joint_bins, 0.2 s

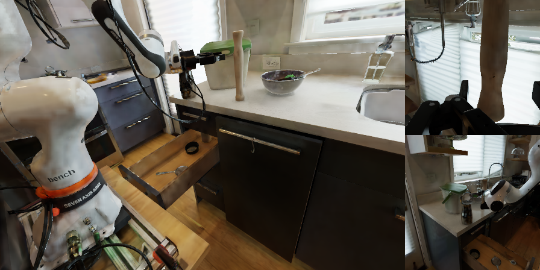R joints 51 7 -35 -133 -110 111 145, 635 -26 204, 71 -70 0, 70 71 1, 72. Camera -18 -499 312, 61 61 -51, 65 -75 -13

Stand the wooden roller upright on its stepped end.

130 128 126 128 128 128 128 206
